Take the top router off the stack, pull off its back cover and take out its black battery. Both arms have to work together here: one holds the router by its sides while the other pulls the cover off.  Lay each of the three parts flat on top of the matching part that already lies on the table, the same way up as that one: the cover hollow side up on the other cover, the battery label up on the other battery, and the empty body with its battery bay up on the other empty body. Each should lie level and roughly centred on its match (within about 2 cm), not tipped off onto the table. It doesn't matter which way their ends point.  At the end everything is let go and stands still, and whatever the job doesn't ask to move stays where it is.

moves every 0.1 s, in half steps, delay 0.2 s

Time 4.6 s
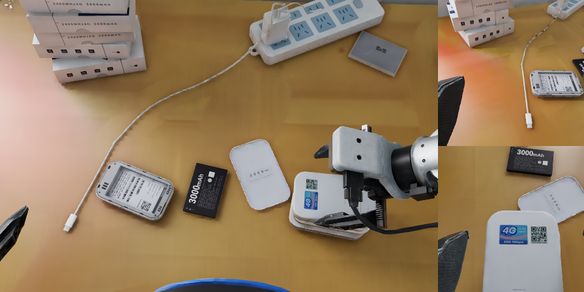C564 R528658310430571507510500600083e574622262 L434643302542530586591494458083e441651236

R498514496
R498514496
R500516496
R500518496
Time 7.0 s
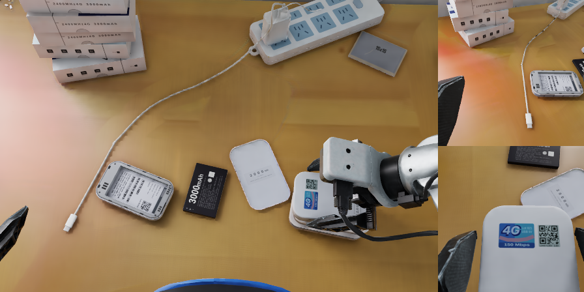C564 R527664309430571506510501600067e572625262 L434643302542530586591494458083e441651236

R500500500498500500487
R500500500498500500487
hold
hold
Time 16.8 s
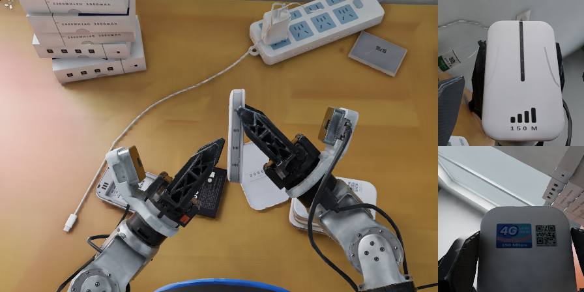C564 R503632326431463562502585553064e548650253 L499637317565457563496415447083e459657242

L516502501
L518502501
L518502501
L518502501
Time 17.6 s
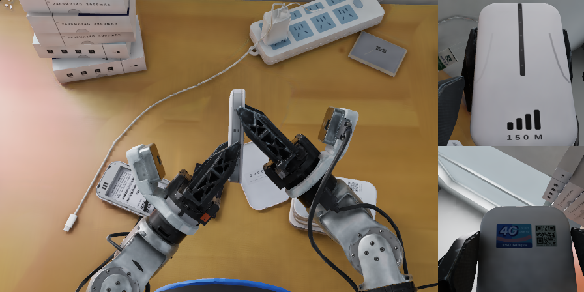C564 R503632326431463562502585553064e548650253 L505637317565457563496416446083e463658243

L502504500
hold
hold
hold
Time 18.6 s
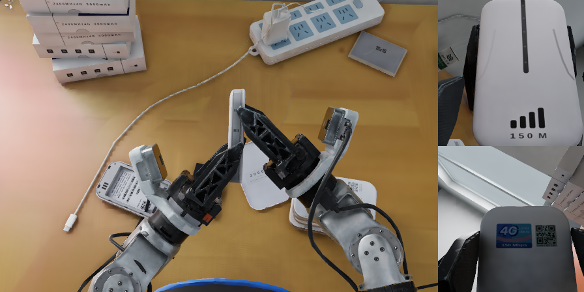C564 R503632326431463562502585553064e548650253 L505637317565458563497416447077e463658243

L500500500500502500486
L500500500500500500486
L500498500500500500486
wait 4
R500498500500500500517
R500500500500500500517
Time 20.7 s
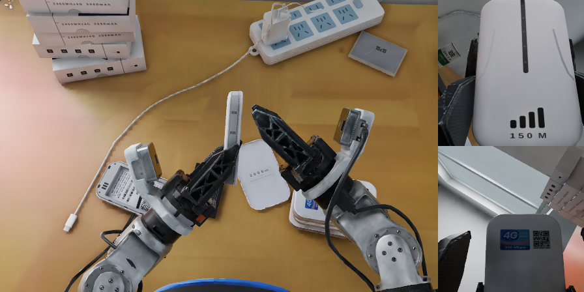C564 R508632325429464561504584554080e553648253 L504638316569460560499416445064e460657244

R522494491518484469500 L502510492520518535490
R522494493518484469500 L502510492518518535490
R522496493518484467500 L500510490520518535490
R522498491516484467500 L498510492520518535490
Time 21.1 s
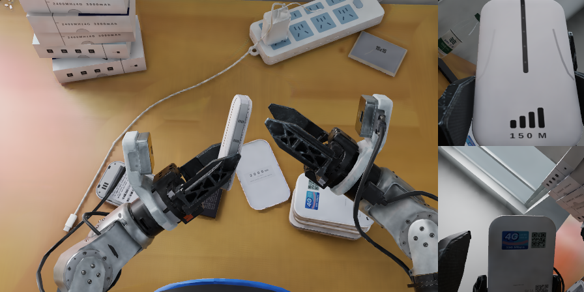C564 R512631323418471549512576564080e560643256 L504638314581467548507424435064e453655249

R524496491516484467500 L498508492520518535490
R522496491516484467500 L496510494520518535490
R520498493518484467500 L496510494520518535490
R518500491518486467500 L494508496522516535490
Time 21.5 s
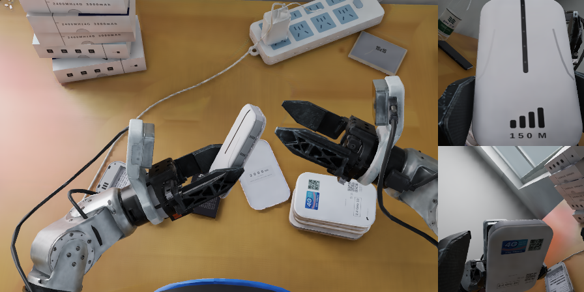C564 R514629321408484537518565574080e565637259 L504640312592480533513435425064e446652254

R516502491518486467500 L494508498522516535490
R513502489518486467500 L492506496522516535490
R507500490520484467500 L492506498522516535490
R505502488520486467500 L492506498522514535490
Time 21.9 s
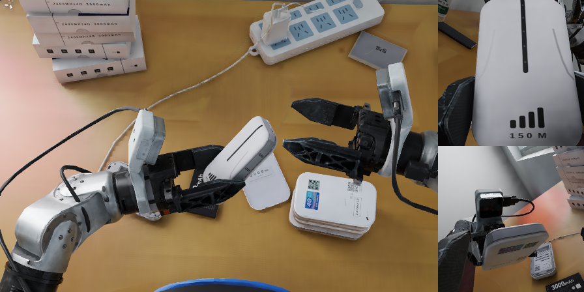C564 R516630318403499525521552583080e569630262 L504642309598496519515447416064e441647259

R501504488520486467500 L492506500522514533490
R497506484520486467500 L490506500524514533490
R495508484522486467500 L488504503524514535490
R491508484522486469500 L488504503524512535490
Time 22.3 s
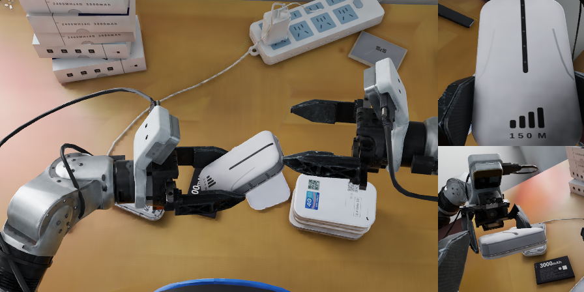C564 R516631315402515515520539590080e571626264 L504643307599514508513461409064e438642264

R489508487521486471500 L488502505522510531490
R492506492515492477500 L490500508517506523490
R494506494513494481500 L491498512515504519490
R496506494513496481500 L489498513515504517490
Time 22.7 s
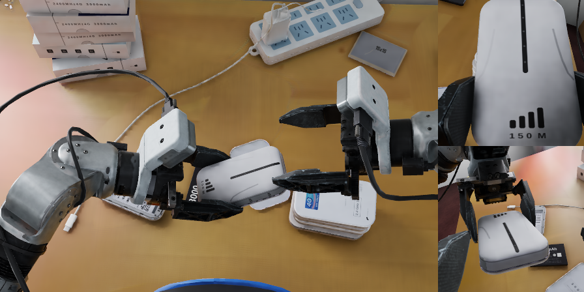C564 R513633311405531507515525596080e571623265 L503645305595532499508474404064e436637268

R494504496513496481500 L487498515515504517490
R496504498511496483500 L489496515515502515490
R496504500511498485500 L491494516515500515490
R498504500509498488500 L489492517513500513490
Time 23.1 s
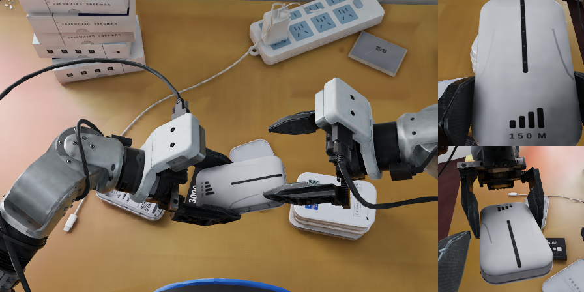C564 R510634309409540504512517598080e571621266 L503646304591542495504481402064e435634270

R500502502509500488500 L489492517513498513490
R500500504509500488500 L489492519513498511490
R500500504509500490500 L491490518512498509490
R500500504509500490500 L489490521512498509490
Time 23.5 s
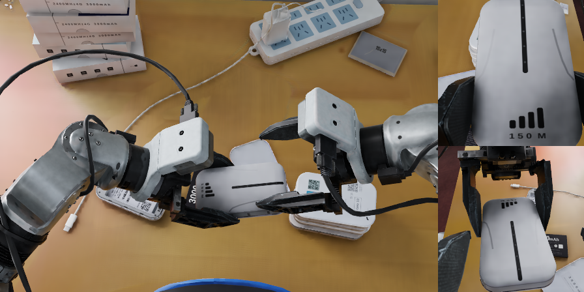C564 R508636307412547502509512599080e571620267 L503647303587549493500485401064e435632272

R504498508508502492500 L489490521510496507490
R504498508508502494500 L489490521510496507490
R504498508508502494500 L491488520510496505490
R502498506508502492500 L491488520512496507490
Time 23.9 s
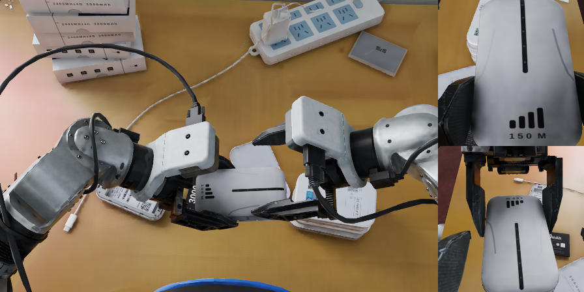C564 R507637305414551500505509599080e571620268 L503647302584554492498489401064e435630273

R500498506508502492500 L491488522512496507490
R500498508508502492500 L489490523512496507490
R502500508508500492500 L489490523512496507490
R500498508510500492500 L491488520512496507490
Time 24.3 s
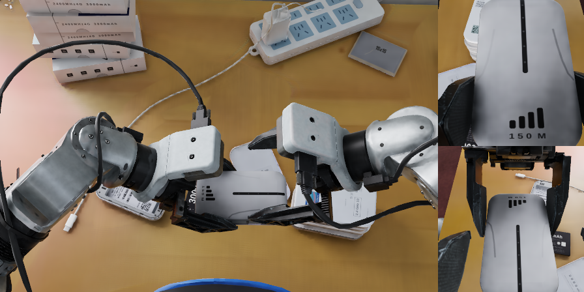C564 R506637304416555499504507600080e571619268 L503648302581558491495491401064e435629274

R500500506510500492500 L491486522512496507490
R502498508508502494500 L491488522510496505490
R505496512504504496500 L491488524508494504490
R507494514504506500500 L491486524508492500490
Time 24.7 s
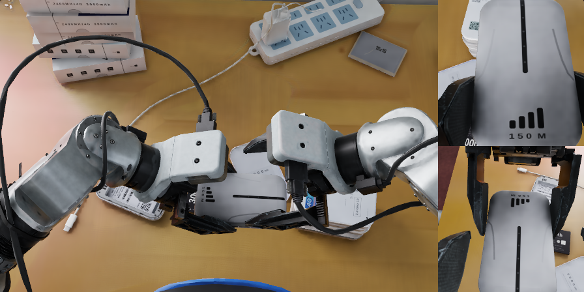C564 R505638303419559499501503600080e570618269 L502648301578562490492494400064e435627275

R507492514504506500500 L491484526508490500490
R507492514504506500500 L491484526508490498490
R507492516504506500500 L495488522506492498490
R507492514502506502500 L497492514504496498490
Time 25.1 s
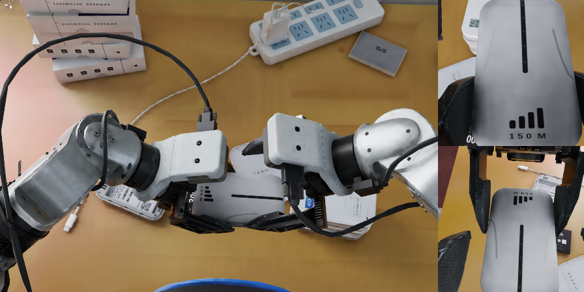C564 R505639302420560499500503600080e570618269 L502648302577563491493495400064e435627275

R504494510 L498494508
R502498504 L500496504
hold
hold
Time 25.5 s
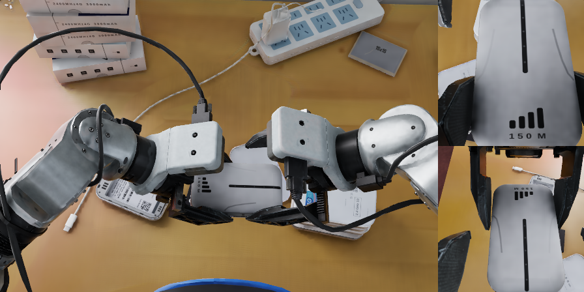C564 R505638304419559501503501600080e570618269 L501647304578563494495497400064e435626276

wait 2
R500504502500500498500
R498508502502500496500
R498512502
R496512500502498496500
R494512500500498496500
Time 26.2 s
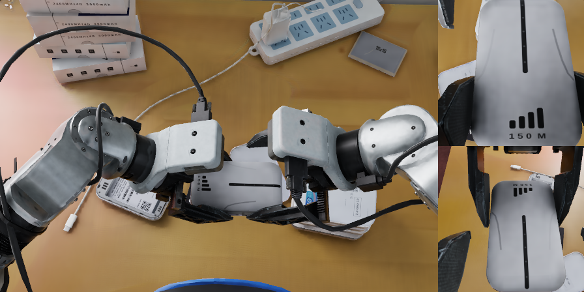C564 R506638305420560502504501600080e570618269 L501646304578563495495497400064e435626276

R494512500
R496508502500498496500
R498508500
R496510500
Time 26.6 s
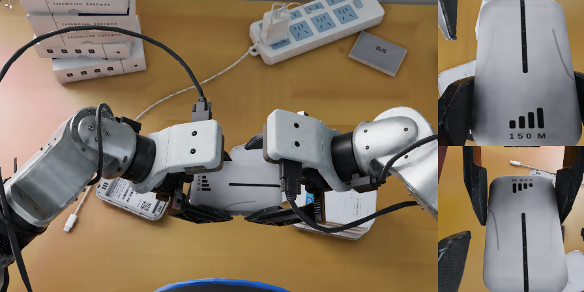C564 R505640305421561502504501600080e570618270 L501646304578563495495497400064e435626276

R496512498
R496512498
R498514498
R496512498
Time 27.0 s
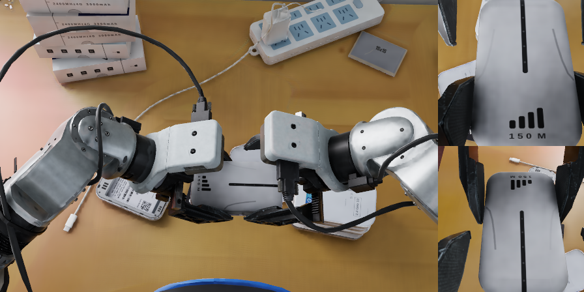C564 R505642305422562502503501600080e569619270 L501646304578563495495497400064e435626276

R496510498
R496506498
R498504498
R498504496
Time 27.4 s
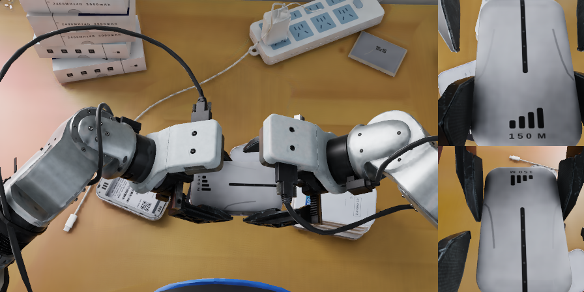C564 R505643305422562502503501600080e569619270 L501646304578563495495497400064e435626276

R498502496
hold
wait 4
R500500500500500500469
R500500500500500500469
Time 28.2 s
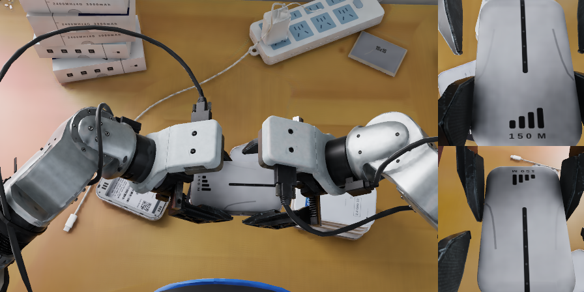C564 R505644305422562502503501600080e569620270 L501646304578563495495497400064e435626276

R500500500500500500481
R500500502500500500487
R500500502500500500487
R500500500500500500487
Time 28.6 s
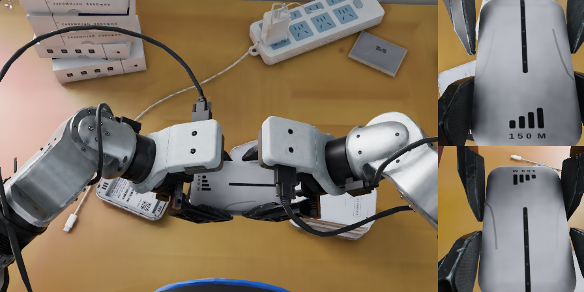C564 R505644305422562501503501600063e569620270 L501646304578563495495497400064e435627276

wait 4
L500506498
L500514500
L500522498
L500526498
L498530498
R498496502 L498532498
L496528500
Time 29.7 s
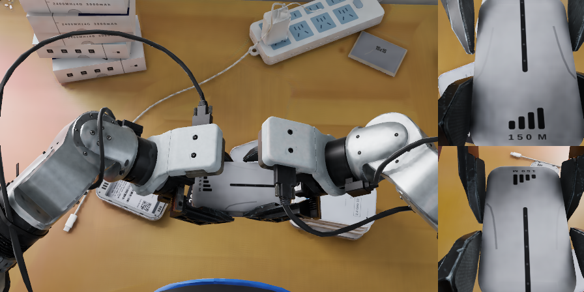C564 R505644305422563502503501600063e569620270 L502649304578562495495498400064e435628275

L494526500
L494520500
L492518500
L490518498
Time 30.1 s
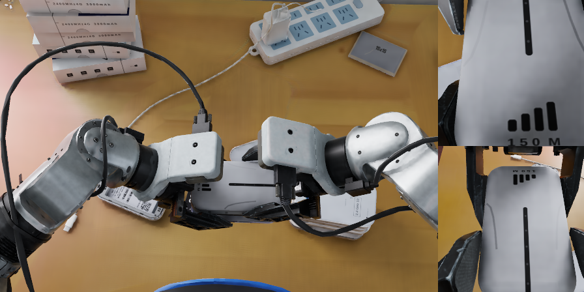C564 R505644305422563502502501600063e569620270 L501653304578562494495498400064e435629274

L488520499
L488518499
L492514500
L494510500
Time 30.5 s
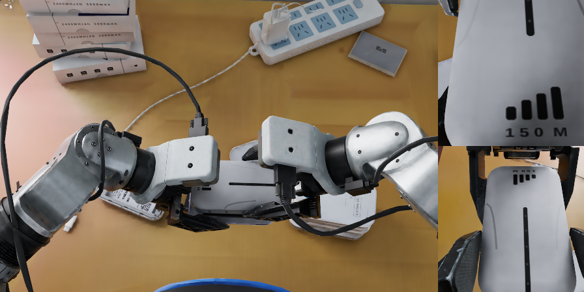C564 R505644305422563502503501600063e569620270 L500655304578562495495498400064e435630273

L496506498
L496506498
L496506498
L496506498
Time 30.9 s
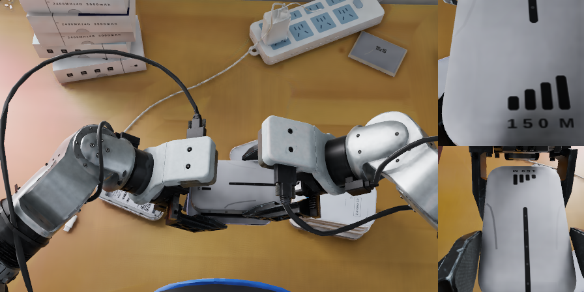C564 R505644305422563502503501600063e569620270 L500656304578562495495498400064e434631272

L498504498
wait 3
R512500499 L496502500
R524500499 L494502500
R532500498 L492502500
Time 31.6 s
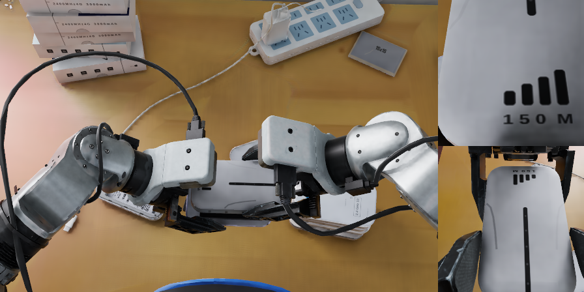C564 R505644305422563502503501600063e569620270 L499656304578563494495497400064e434631272

R534500498 L494502502
R534500498 L492500502
R530500499 L494500502
R524498499498502504490 L493498514502496500490
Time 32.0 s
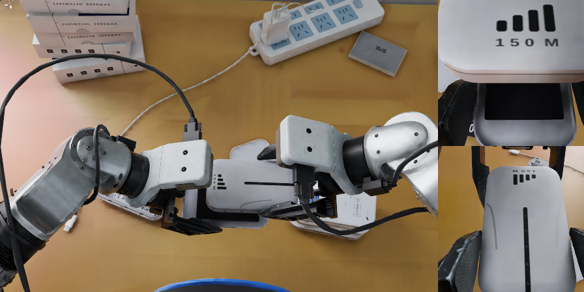C564 R510644305422563502503501600063e572619267 L498657304578563494495497400064e434631271

R518498501496504508490 L491496526502492500490
R518498501495506510490 L488494535502490500490
R516496499495506512490 L490492537502490498490
R516496499495506512490 L490492537502490498490
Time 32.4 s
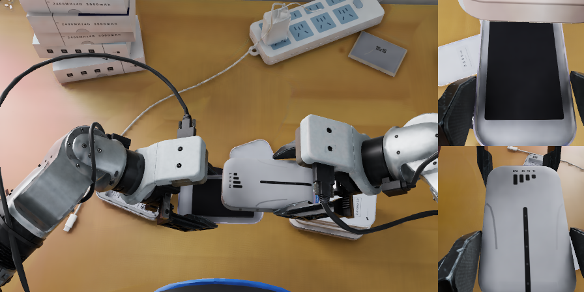C564 R514644306421561503505501600063e573619265 L496658306577564496498496400064e434630271

R516496501495506512490 L490492537502490500490
R512496499495504510490 L493492528502494500490
R506494504491510518490 L499494528502494498490
R502492504485514529490 L503498528502492498490
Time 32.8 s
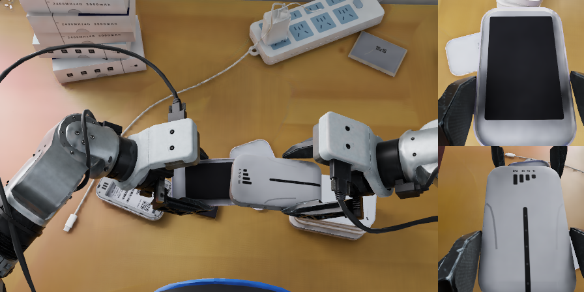C564 R516644306417556504509505600063e574620262 L494658311577564501504496400064e434630272

R500490508482520537490 L506500534502490500490
R500488510482520539490 L506502534502490500490
R500488510482520539490 L506504534502488500490
R500488510482520539490 L506504534502488500490
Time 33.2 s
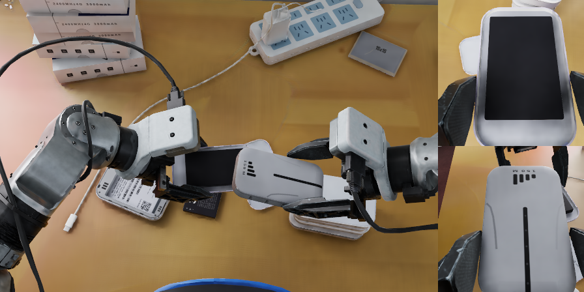C564 R517643307410543508516515598063e574623260 L494658316577564504508496400064e436630274

R500486510482520539490 L510504532502490500490
R500486510482520539490 L513506529502490502490
R500486510482520539490 L519510521500490502490
R502488508482520539490 L523510517500492502490
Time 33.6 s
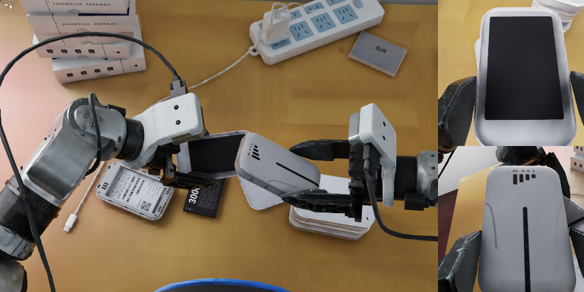C564 R516642309404523516523530593063e573628257 L496660321576564509515497401064e439631276

R502488508482520539490 L525512513502494500490
R502488508482520539490 L525512515502494500490
R500486508482520539490 L527512513502492500490
R502488508482520539490 L527514513502492502490
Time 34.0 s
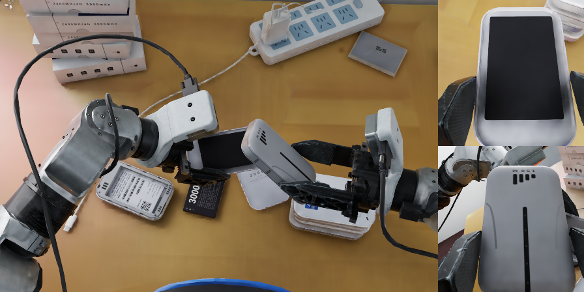C564 R517640311404504527526546585063e571634253 L499663323576564513520496402064e442632278

R502488508482518539490 L529510511502494502490
R502488508482518539490 L527512511502494502490
R500492504487512527490 L518506509
R500492502487512525490 L518504507
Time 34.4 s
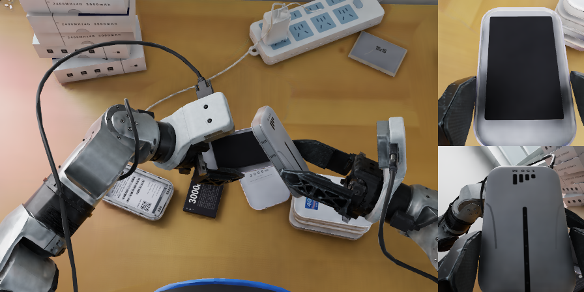C564 R517639313409486539524560576063e568639250 L504666325574565516524496403064e446634278

R500492502487512527490 L520506507502498500490
R498492498489510527490 L522504505
R498492500491510524490 L520502507502498500490
R498492498491510524490 L520502507
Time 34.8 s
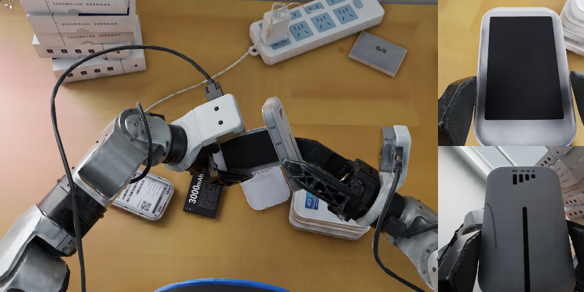C564 R517638315416477549521570569063e565642247 L506668325574565518526496404064e448635279

R498492498489510525490 L522502505502498500490
R498494496493506518490 L516500505
R496494496495502512490 L512502503
R494496494497500510490 L510506503
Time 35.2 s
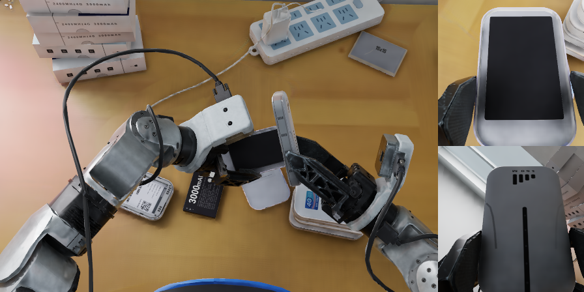C564 R518637316424469557516576563063e562645245 L509669326573565519528496404064e450636279

R494496492495500510490 L512506503504500500490
R494498492497500510490 L512506501
R496496492497500510490 L512506501
R496498492497502510490 L512506501
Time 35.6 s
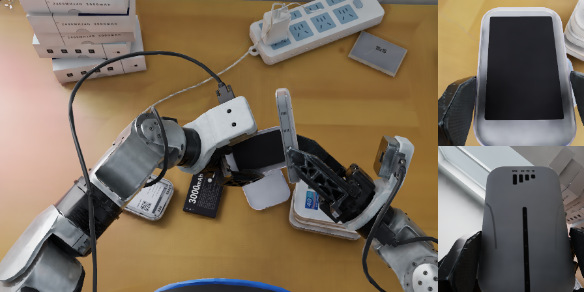C564 R518637316427467559514578561063e561646244 L510671326573565520529496404064e452637279

R496498494496502508490 L512506499
R494496492496500508490 L510506500
R494496492496500508490 L510506500
R494496492497500510490 L512506499502500500490
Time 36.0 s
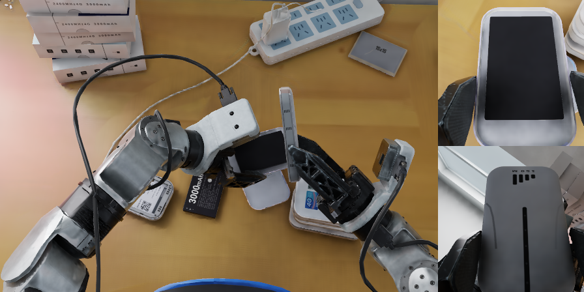C564 R518636317429465562513580559063e560647243 L510673327573565520530497405064e452637279

R494498492497500510490 L512508499
R494498492498500508490 L512506499
R494496494491506518490 L508502500
R494494498485512529490 L508498500
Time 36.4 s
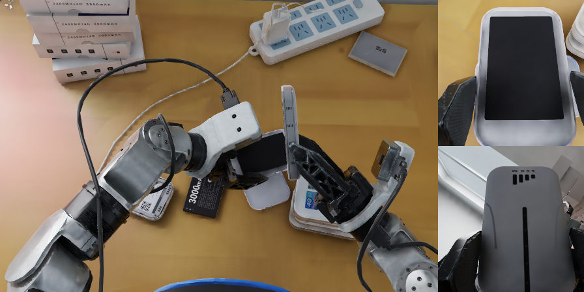C564 R518636317432464564511581558063e559647243 L511674327573566521531497405064e453638279

R494492496489508525490 L508496500
R494494494497502512490 L508496500
R494498492 L508496498
R492498490 L506496500
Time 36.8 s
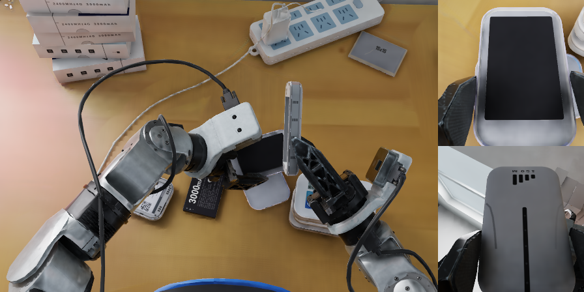C564 R518636318441460570505585552063e556649240 L511675327572566521531497405064e454638279

R492498490 L506494500
R490498491 L504496500
R490498491 L502496500
R494500494
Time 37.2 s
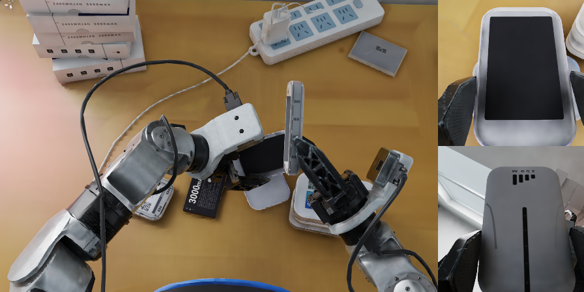C564 R518635318441460570504585552063e556649240 L512675327573565521530497405064e454638279

R498500496
hold
hold
hold
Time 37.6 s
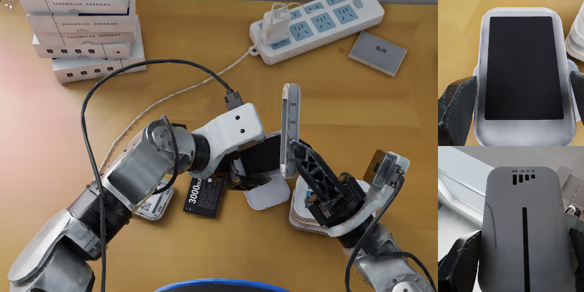C564 R518635317441459569503585552063e555649240 L512674327573565521530498405064e454638279

hold
L500512492
L499522484
L499526480
L499520484
L500518490
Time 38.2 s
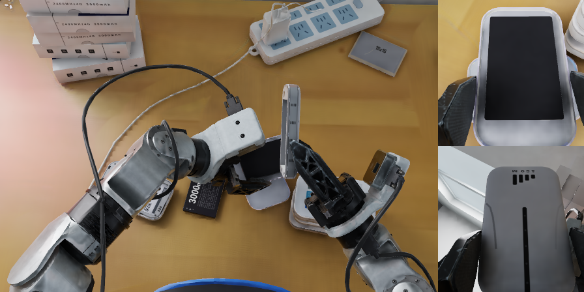C564 R518635317441459570503585552063e555649240 L512676325573565521530497405064e453639278

L500520494
L498522496
L498522496
L498522496
